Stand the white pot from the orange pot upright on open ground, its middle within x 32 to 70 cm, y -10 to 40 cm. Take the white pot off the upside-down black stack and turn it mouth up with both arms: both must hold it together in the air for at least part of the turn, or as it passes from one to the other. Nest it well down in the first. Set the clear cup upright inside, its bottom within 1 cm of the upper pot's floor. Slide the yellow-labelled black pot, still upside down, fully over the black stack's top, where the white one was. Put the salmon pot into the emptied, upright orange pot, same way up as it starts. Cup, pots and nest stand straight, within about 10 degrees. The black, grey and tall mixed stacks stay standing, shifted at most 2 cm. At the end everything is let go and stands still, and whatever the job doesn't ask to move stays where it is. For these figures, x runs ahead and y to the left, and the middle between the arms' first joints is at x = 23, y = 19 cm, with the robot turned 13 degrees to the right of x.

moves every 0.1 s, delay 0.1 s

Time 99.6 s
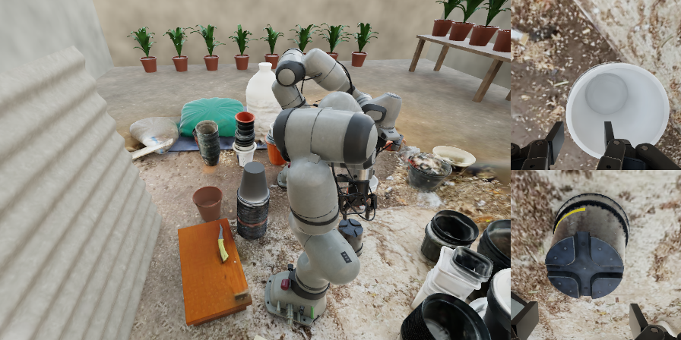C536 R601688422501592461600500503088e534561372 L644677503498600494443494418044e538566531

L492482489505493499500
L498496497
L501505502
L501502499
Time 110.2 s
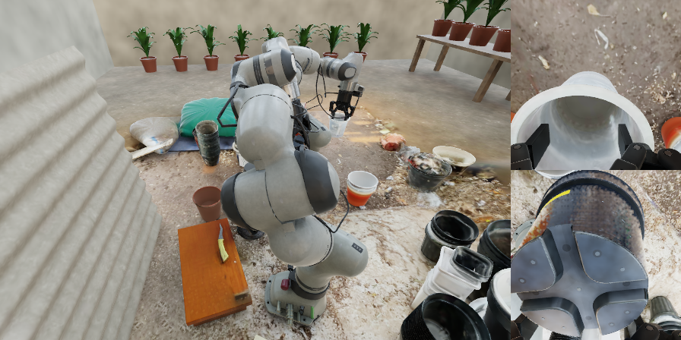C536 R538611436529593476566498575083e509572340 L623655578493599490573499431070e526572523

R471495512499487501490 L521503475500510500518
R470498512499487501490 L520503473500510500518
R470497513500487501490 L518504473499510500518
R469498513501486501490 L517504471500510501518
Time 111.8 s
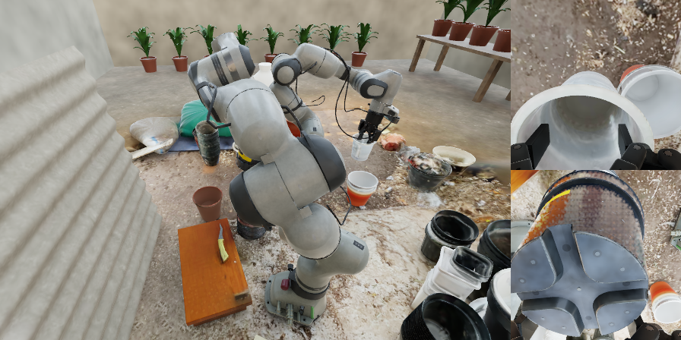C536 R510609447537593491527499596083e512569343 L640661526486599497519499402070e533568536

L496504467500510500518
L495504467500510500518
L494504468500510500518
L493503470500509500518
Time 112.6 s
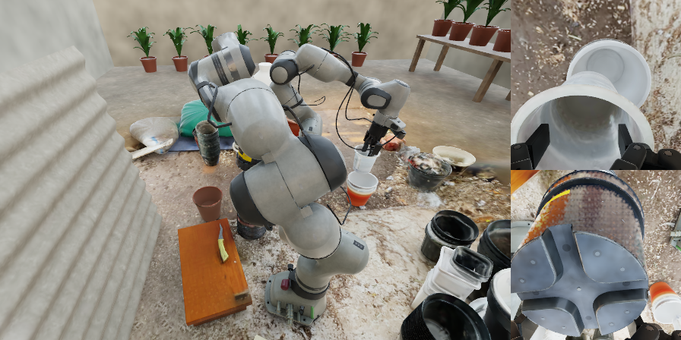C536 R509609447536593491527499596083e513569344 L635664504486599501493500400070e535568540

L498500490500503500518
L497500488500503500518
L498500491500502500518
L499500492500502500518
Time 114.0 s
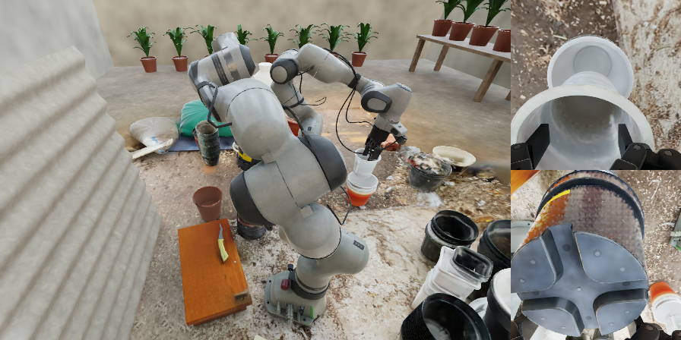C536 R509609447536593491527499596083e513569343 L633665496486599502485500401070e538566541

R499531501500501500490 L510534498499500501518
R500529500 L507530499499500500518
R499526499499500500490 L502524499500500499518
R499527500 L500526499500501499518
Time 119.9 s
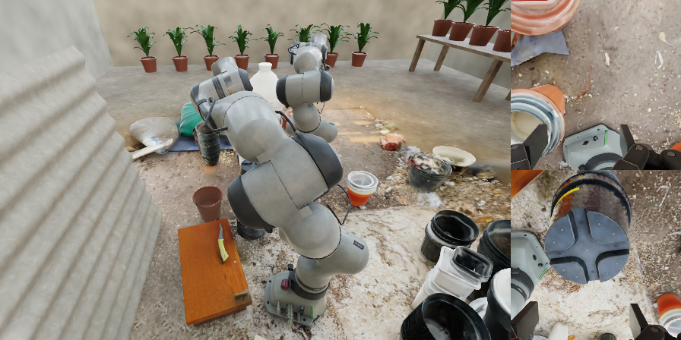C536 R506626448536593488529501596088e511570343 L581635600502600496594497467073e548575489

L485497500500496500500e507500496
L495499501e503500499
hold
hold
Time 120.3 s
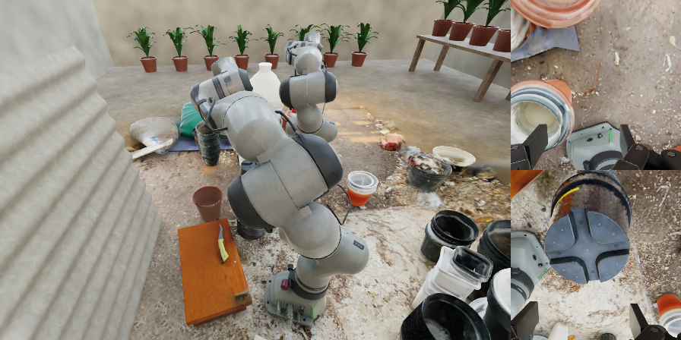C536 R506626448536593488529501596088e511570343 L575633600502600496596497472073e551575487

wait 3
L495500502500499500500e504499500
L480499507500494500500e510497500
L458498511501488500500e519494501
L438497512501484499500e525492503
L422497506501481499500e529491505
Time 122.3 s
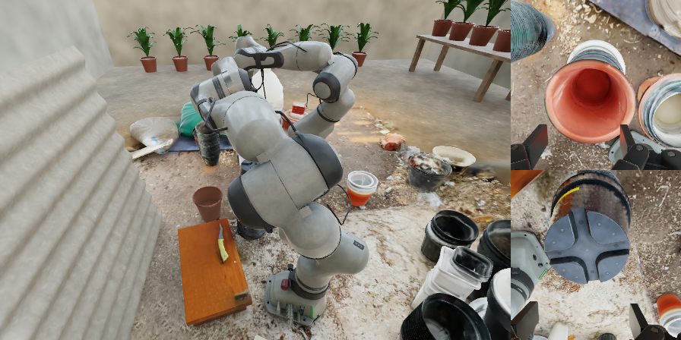C536 R506626448536593488529501596088e511570343 L488633577500600500586500551073e578566498

hold
R509499490500498499500 L500509502497500497471
R519499480500496499500 L499518504495501495471
R524499472501494500500 L497524508495501494474
R523500473501494500500 L497521508496500495484
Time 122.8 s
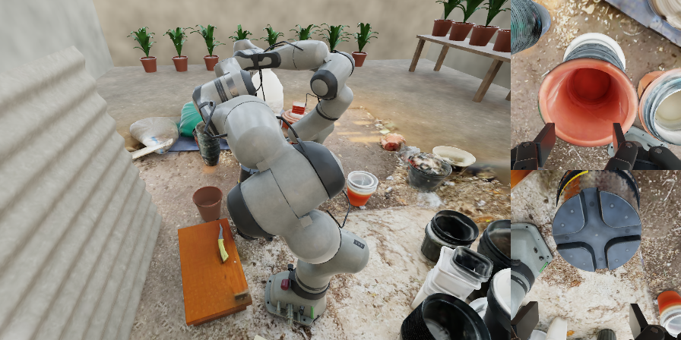C536 R511625443537592489525502597088e511572338 L488639577504600495586499551055e575565502

R523500475501495500500 L498517504498500497493
R524500476501495500500 L498515504499500498500
R523499475501495501500 L499515503
R522500474501495500500 L499516503
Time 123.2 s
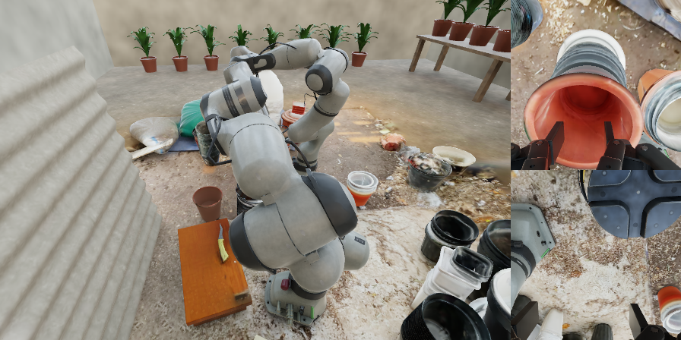C536 R521625432538592492518501598088e513578324 L488646579508599491586498551044e572562507

R523500475500495500500 L500516503
R523500475500495500500 L500515503
R523500475501495500500 L499509502
R523500475501495500500 L498503501
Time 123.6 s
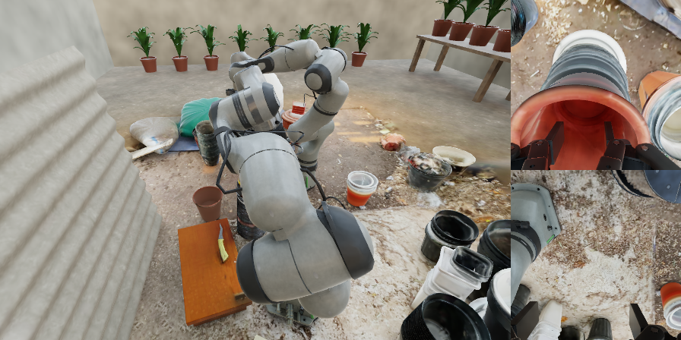C536 R530624422539592495511501599088e517585312 L488652580508599491586497551044e571562508

R523500474501495500500
R523500475500495501500
R523500475500495501500
R523500475501495500500
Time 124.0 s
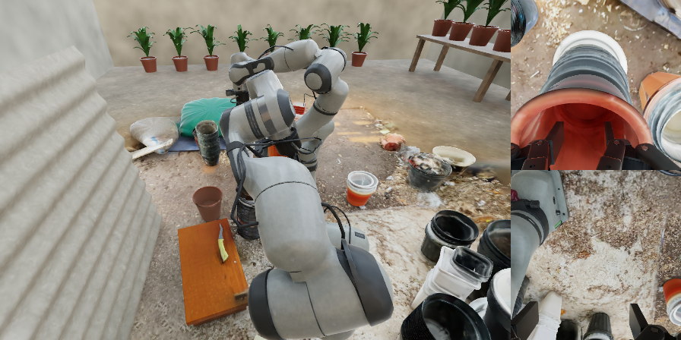C536 R539623411539592498505501600088e522594302 L487653580508599491586497551044e571562509

R513500486501497500500 L500500501500500500540
R504502496 L500500501500500500540
R500502502 L500500500500500500540
R500501502 L500500500500500500532
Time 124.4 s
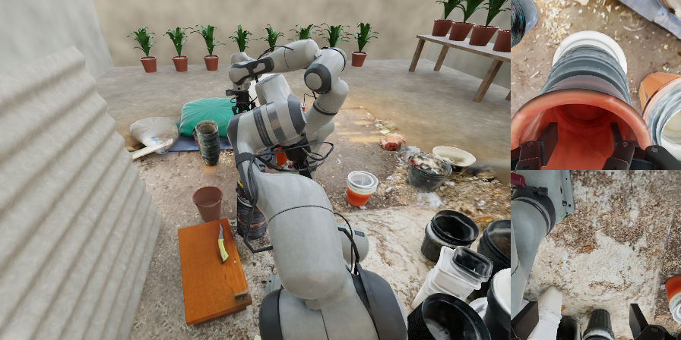C536 R544623406540592499502500600088e525600297 L487653580508599491586497551057e570562509

L500500500500500500529
L500500500500500500529
L500500500500500500529
L500500500500500500529
L500500500500500500529
L500500500500500500529
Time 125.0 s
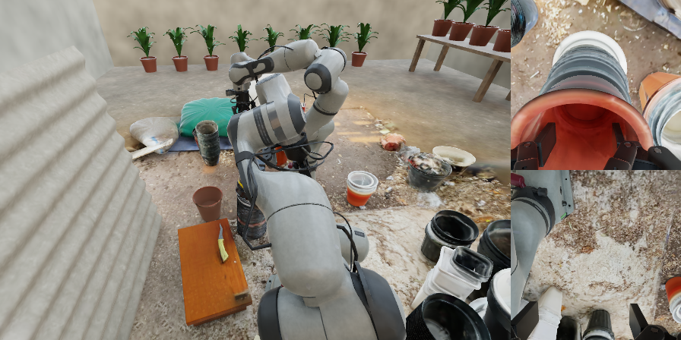C536 R544623406540592499502500600088e525599297 L487653580508599491586497551059e570562509

L500500500500500500529
L500487499500500500529
L500475498500500500529
L502464497500500499529
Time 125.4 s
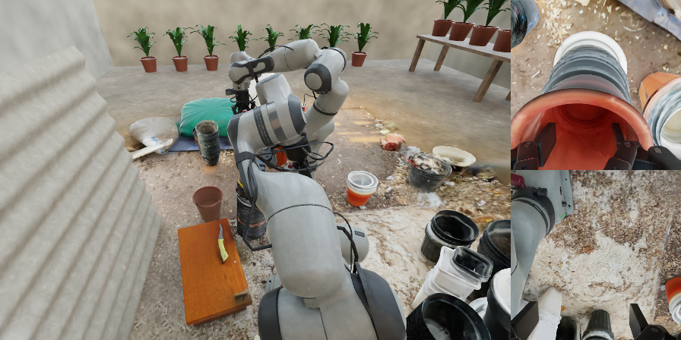C536 R544623406539592499501500600088e525599297 L487650580508599491586497551059e571562508

L503465497500500499529
L502471498499500500529
L502475499500500500529
L502480499500500499529
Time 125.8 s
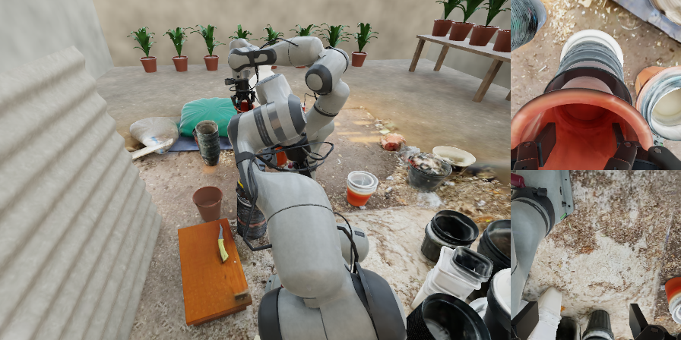C536 R544623406539592499501500600088e525599297 L487636579508599491586498551059e572563507

L501483499500500499529
L501486499500500500529
L501489500500500500529
L501491499500500500529
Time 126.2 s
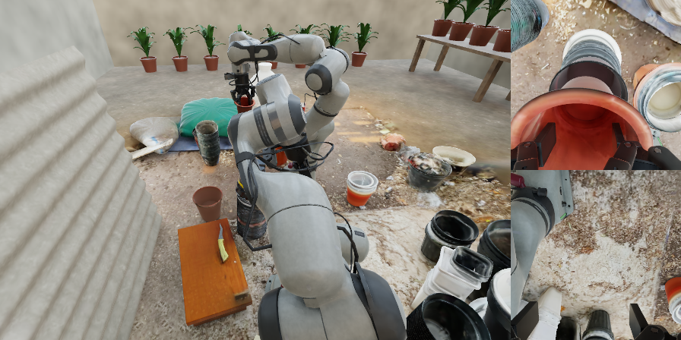C536 R544623406539592499501500600088e525599297 L487629578508599491586497551059e572563507

L501492500500500500529
L502493500500500499529
L502493500500500499529
L501492500500500500529
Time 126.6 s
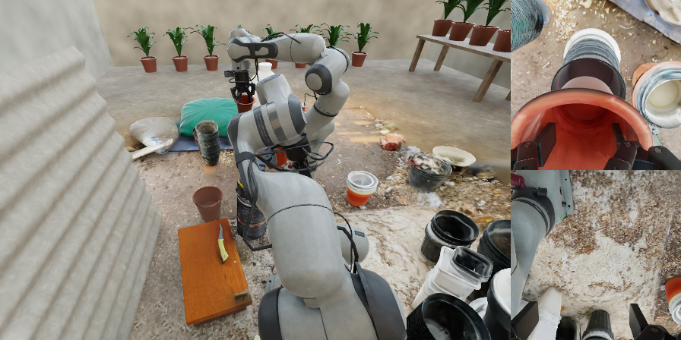C536 R544623406539592499501500600088e525599297 L488626578509599491586497551059e572562507

L500495500500500500529
L501498500500500500529
L500500500500500500529
L500500500500500500529
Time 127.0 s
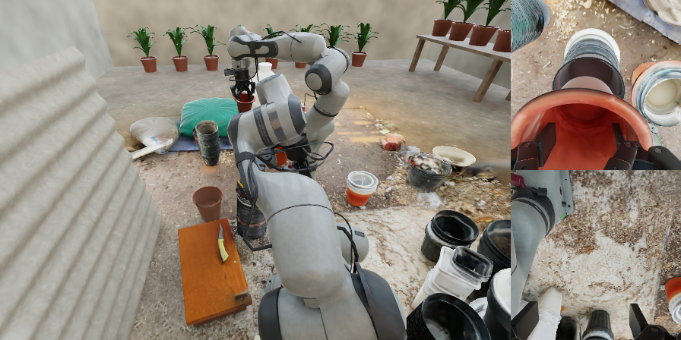C536 R544623406539592499501500600088e525599297 L488625578509599491586497551059e572562507

L500500500500500500529
L493501488500499500529
L485501476499497499529
L481502469500497499529
L482502471499498499529
L483505473499498500529
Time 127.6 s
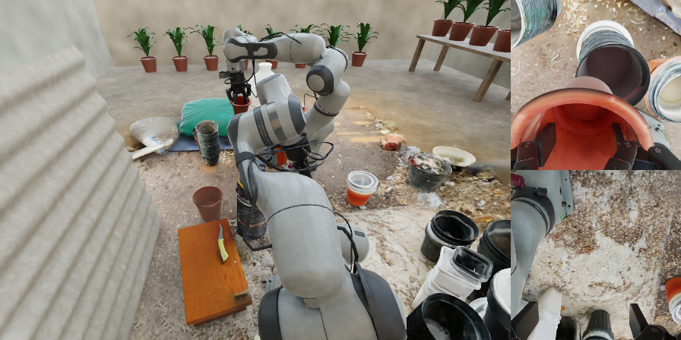C536 R544623406539592499501500600088e525599297 L482625568510599491584497554059e572563507

L482506472499497500529
L483508473499497500529
L484509473499498500529
L484512474499498500529
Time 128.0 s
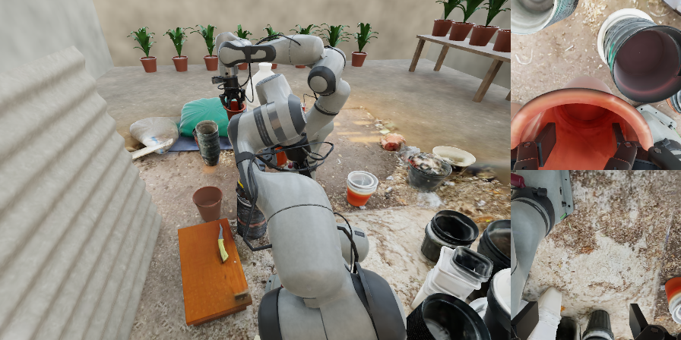C536 R544623406539592500501500600088e525599297 L474628556511599490582497558059e571563507

L484513473500497499529
L485515473500497499529
L485515474499498500529
L487515474499498500529
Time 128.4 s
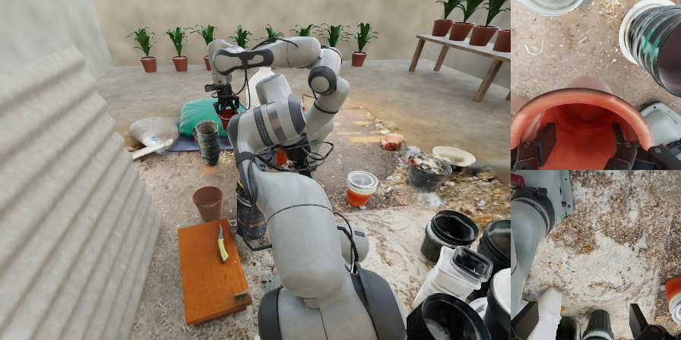C536 R544623406539592499501500600088e525599297 L468634545512599489579497561059e570562508

L488515474499498500529
L487516472500498500529
L488516473500497500529
L489516473499497499529
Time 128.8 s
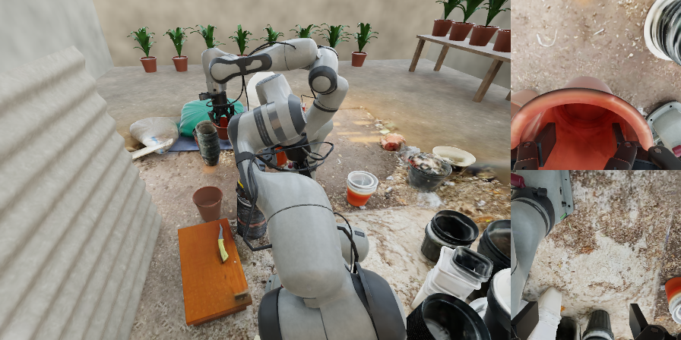C536 R544623406539592499501500600088e525599297 L462640533513599489577497564059e568562509

L489516473499498499529
L489515473499498500529
L490515472500498500529
L491515472500498500529
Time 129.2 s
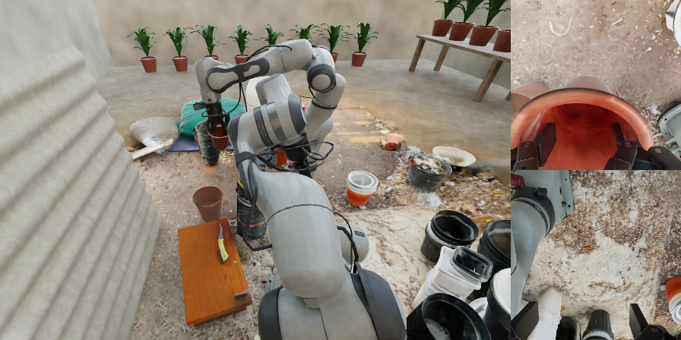C536 R544623406539592499501500600088e525599297 L458647522514598488574498567059e565561512

L491516472499497499529
L491516473500497499529
L492515472500498500529
L493515472500498500529
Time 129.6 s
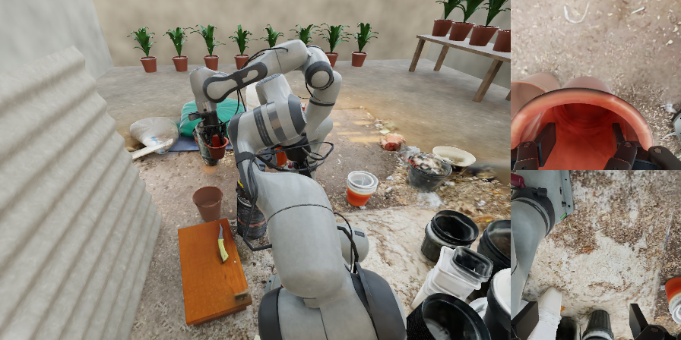C536 R544623406539592499501500600088e525599297 L454653509515598488571498570059e561561516

L494515472500497499529
L493516472500497499529
L492515472499498500529
L494515472500498500529
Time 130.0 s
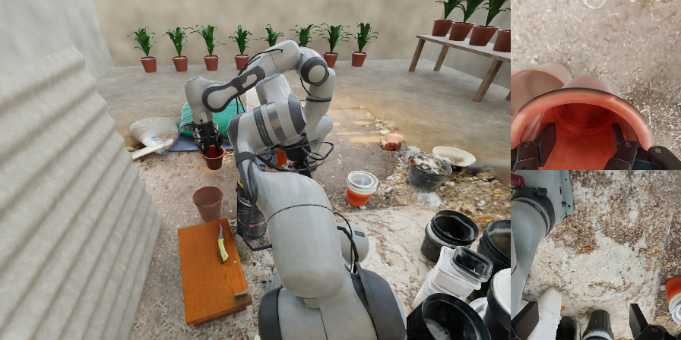C536 R544623406539592499501500600088e525599297 L451660497517598487568498573059e554561523

L495516472500497500529
L494516471500497499529
L494516472500498499529
L495513474500498500529
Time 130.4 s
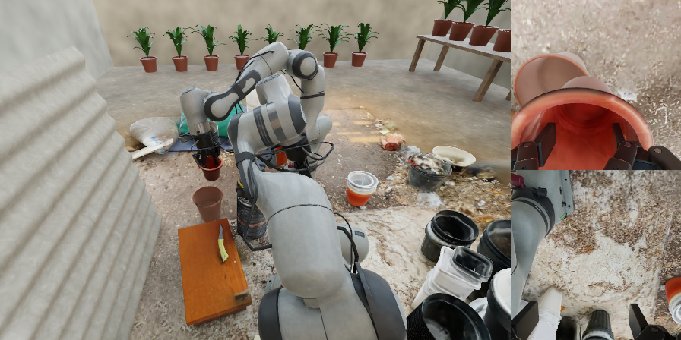C536 R544623406539592499501500600088e525599297 L449667484518598487565498576059e544563534

L496511479500498500529
L497508483500499500529
L497505491500499500529
L498505494501499500529
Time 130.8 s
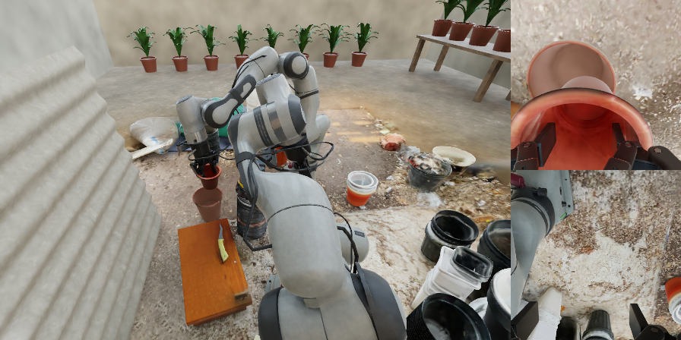C536 R544623406539592499501500600088e525599297 L448671476519597487563498577059e536567540

L499504492501499500529
L499506489500499500529
L498504494500500500529e489507509
L498504495500500500529e489507510
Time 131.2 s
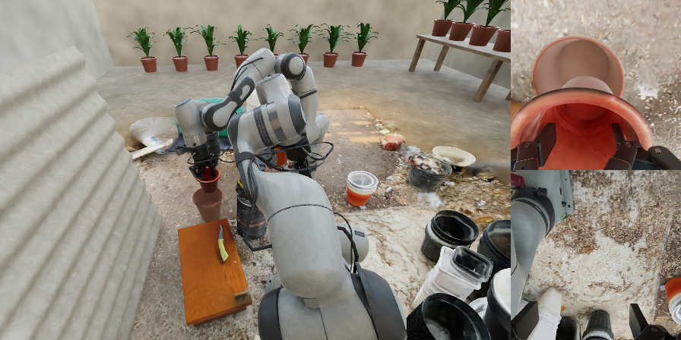C536 R544623406539592500501500600088e525599297 L447673472519597487563498578059e533569540

L499503494500499500529
L499503494500499500529
L499503493501499500529
L499503496501500500529
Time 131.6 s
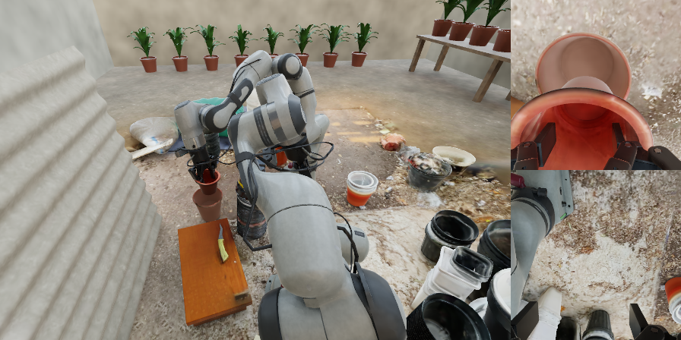C536 R544623406539592500501500600088e525599297 L447674470519597487562498579059e530571543

L500502500500500500529e496503505
L500500501500500500529e498502505
L500500501500500500529
L500501500501500500529
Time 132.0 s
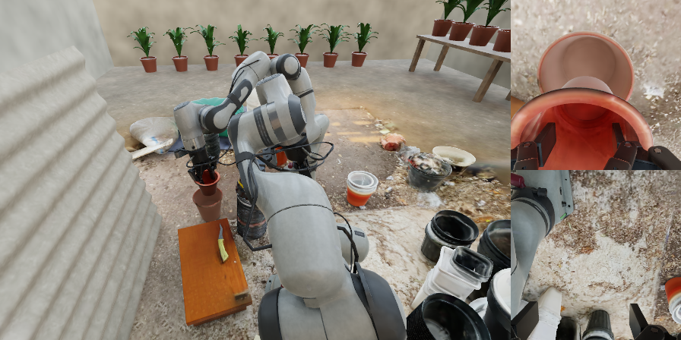C536 R544623406539592500501500600088e525599297 L447674469519597487562498578059e528572544

L500500500501500500529
L501500500500500500529
L500500501500499500529
L500500501500499500529
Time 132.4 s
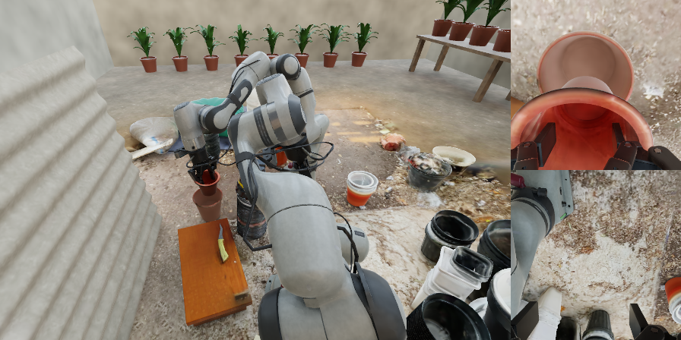C536 R544623406539592500501500600088e525599297 L447674469519597487562498578059e528572544

L501500500500500500529
L501500500500500500529
L496512502501500500529
L492525504501500500529
L492532502500500500529
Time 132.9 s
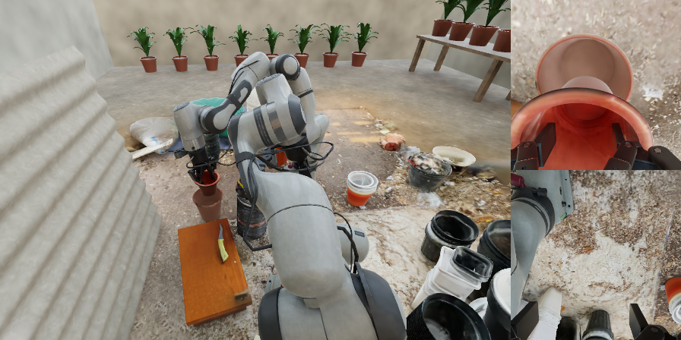C536 R544623406539592500501500600088e525599297 L446677470519597488562498579059e527573544

L494529501500499500529e481516511
L498524501501499501529e485514510
L499525499500500500529
L500525500500500500529
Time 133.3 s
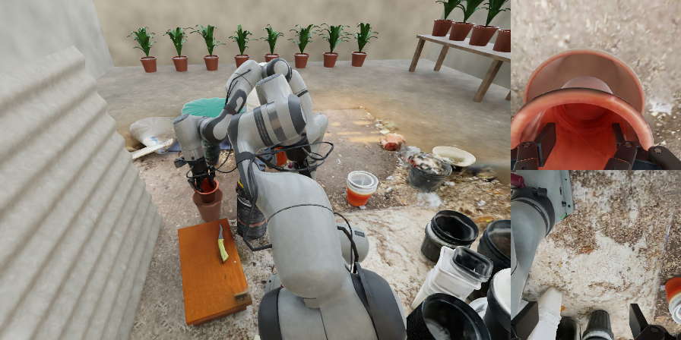C536 R544623406539592500501500600088e525599297 L444689471520597488561498579059e520579548

L499524500501500501529
L500519498501500501529
L500516499500500500529e489514511
L499514501500500500529e489516514
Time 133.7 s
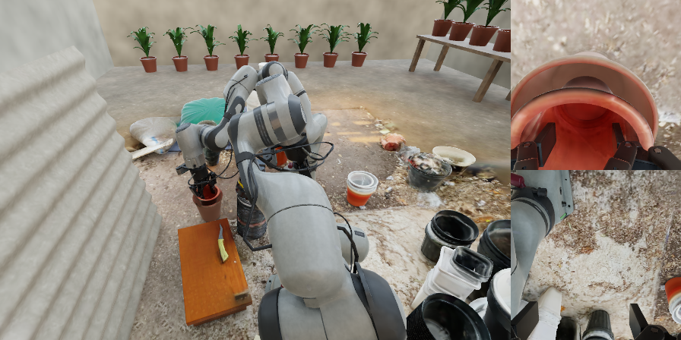C536 R544623406539592500501500600088e525599297 L444698470519597488562497579059e516583549

L499515502500500500529
L500508501500500500494
L501502498501500501494
L500477499501500501494e506495506
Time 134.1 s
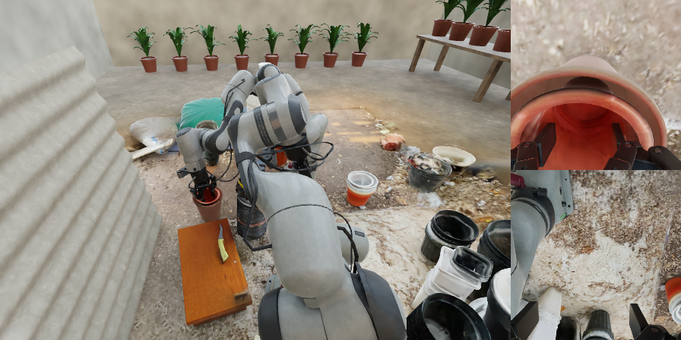C536 R544623406539592500501500600088e525599297 L444702471520597488562498579059e513587553

L500456500e514488506
L501443503500500500529
L503448502500499499532
L503453500500499499535
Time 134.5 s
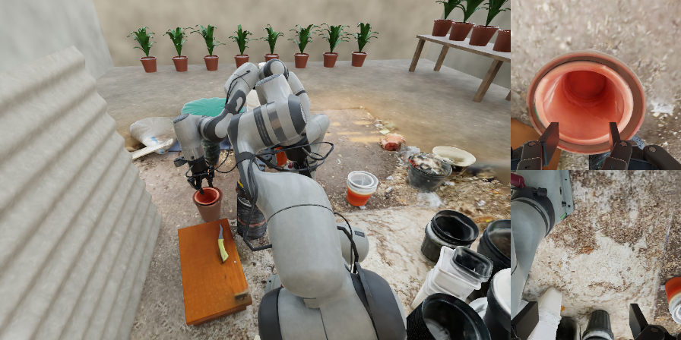C536 R544623406539592500501500600088e525599297 L444685471519597488562498578057e518582554

L501451501501500499528
L501471502500500500519
L502493500500499500510
L502507500
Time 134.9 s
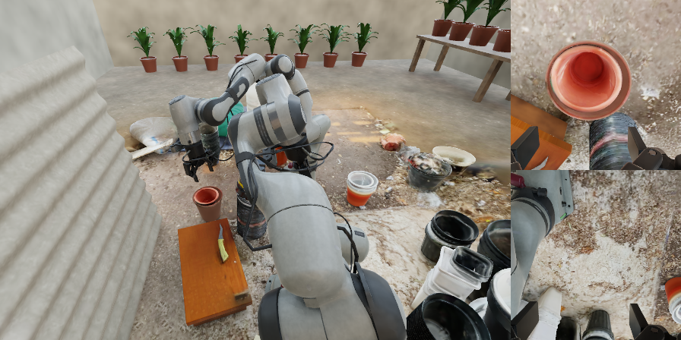C536 R544623406539592500501500600088e525599297 L444669471519597488562498579087e523577552

L500503500
hold
hold
hold
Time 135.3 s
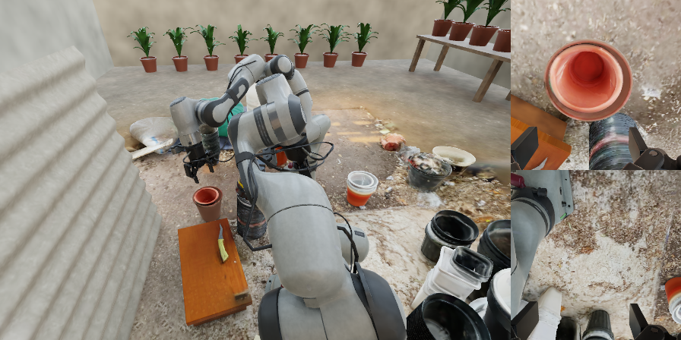C536 R544623406539592500501500600088e525599297 L444670471519597488562498579088e523578553

hold
hold
hold
hold
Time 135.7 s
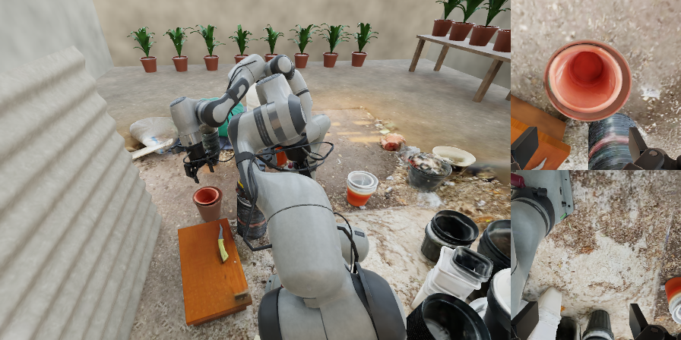C536 R544623406539592500501500600088e525599297 L444670471519597488561498579088e523577553

hold
hold
hold
hold
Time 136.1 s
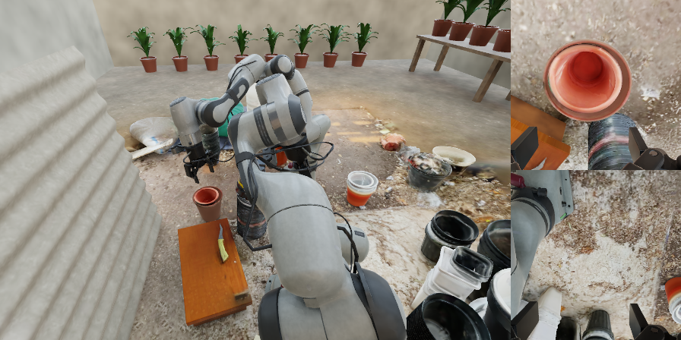C536 R544623406539592500501500600088e525599297 L444670471519597488561498579088e523577553

hold
hold
hold
hold
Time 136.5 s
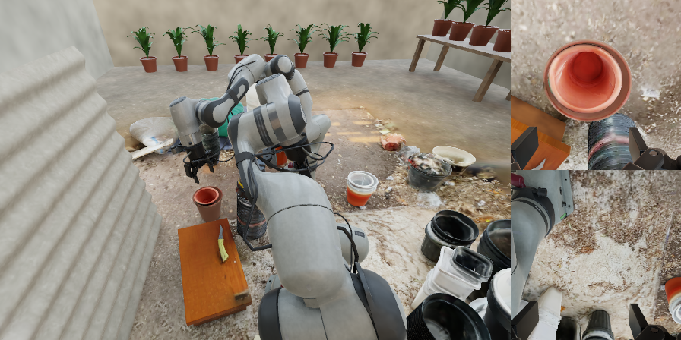C536 R544623406539592500501500600088e525599297 L444670471519597488561498579088e523577553

done
